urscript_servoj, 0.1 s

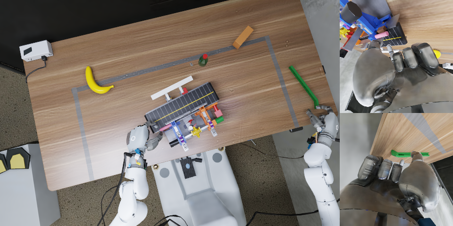R joints -99 -26 25 -129 -2 -52 -22, 342 -587 70, 52 -1 -85, 0 100 -1, 32, tips -63 -144 230, -61 -184 230, -28 -145 132, -7 -147 129, 13 -153 122. L joints 67 68 14 -145 -7 47 0, 450 132 155, 2 -49 -87, 93 33 -16, 20, tips -65 152 216, -65 180 218, -33 152 123, -12 154 120, 8 159 113. Camera 404 98 1133, 10 -3 -99, -28 -96 0
servoj([-1.7337, -0.4507, 0.4436, -2.2515, -0.0369, -0.9055, -0.3926]) # right
rq_move(169) # right
set_thumb([-0.063, -0.144, 0.230]) # right
set_index([-0.061, -0.184, 0.230]) # right
set_middle([-0.028, -0.145, 0.132]) # right
set_ring([-0.007, -0.147, 0.129]) # right
set_little([0.013, -0.153, 0.122]) # right
servoj([1.1731, 1.1879, 0.2362, -2.5348, -0.1171, 0.8284, -0.0039]) # left
rq_move(202) # left
set_thumb([-0.065, 0.152, 0.216]) # left
set_index([-0.065, 0.180, 0.218]) # left
set_middle([-0.033, 0.152, 0.123]) # left
set_ring([-0.012, 0.154, 0.120]) # left
set_little([0.008, 0.159, 0.113]) # left

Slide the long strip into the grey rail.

servoj([-1.6905, -0.4477, 0.4526, -2.2020, -0.0044, -0.9370, -0.4420]) # right
rq_move(162) # right
set_index([-0.060, -0.184, 0.230]) # right
rq_move(197) # left
set_index([-0.065, 0.180, 0.217]) # left
